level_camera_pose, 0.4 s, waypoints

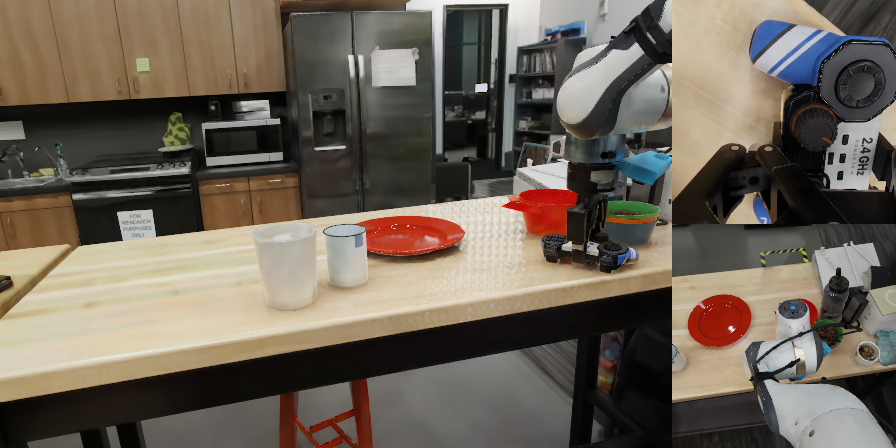R 421 296 766, 0 100 0, -69 0 -72, 59. Camera 314, -2 27 96, 100 7 0
R605574442500600500431500428059

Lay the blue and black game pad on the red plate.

R601562444500600500431500428018
